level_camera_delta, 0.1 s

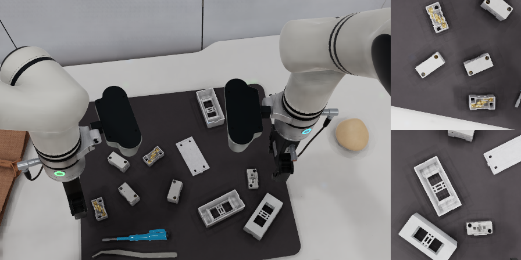R 142 705 299, 0 100 0, -5 0 100, 45. L -198 699 227, -13 99 -6, 36 -1 -93, 35. Camera 789, 0 89 46, 100 0 0

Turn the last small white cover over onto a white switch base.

R500500500500500500501 L505506502500500500465
